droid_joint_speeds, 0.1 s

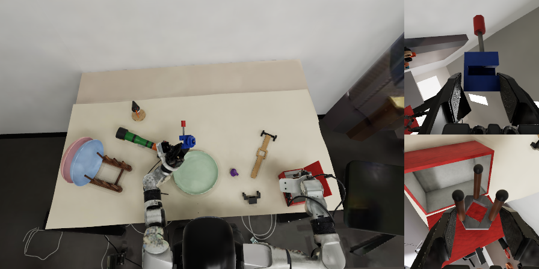R joints 20 -90 -22 -10 -13 8 60, 252 -374 133, 42 -27 -86, 91 8 42, 49. L joints -44 13 14 42 -88 61 -52, 367 67 227, 42 -57 71, -37 61 70, 41. Camera 29 24 1023, 43 -3 -90, -3 -100 1

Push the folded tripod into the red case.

[0.04, 0.08, -0.14, 0.12, 0.06, -0.19, 0.10, 0.93, 0.00, 0.00, 0.00, 0.00, 0.00, 0.00, 0.00, 1.00]
